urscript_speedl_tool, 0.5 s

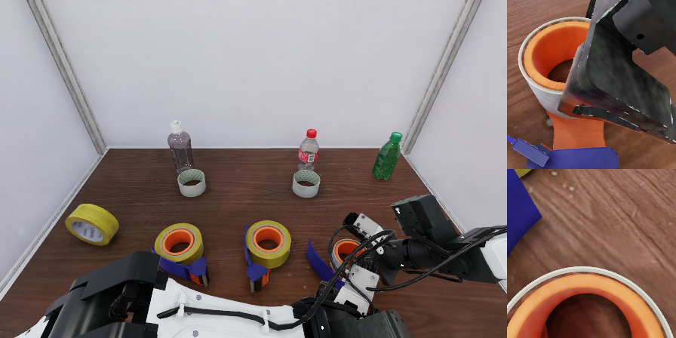R 236 542 334, -49 77 40, 64 0 77, 92. L 187 527 241, 41 55 73, 86 3 -50, 65. Camera 575, 0 63 77, 100 0 0

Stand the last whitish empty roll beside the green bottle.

speedl(in_tool([-0.001, 0.002, 0.001, 0.00, 0.00, 0.00]), a=5) # right
rq_move(59) # right
speedl(in_tool([0.003, 0.000, -0.002, -0.01, 0.01, -0.01]), a=5) # left
rq_move(190) # left
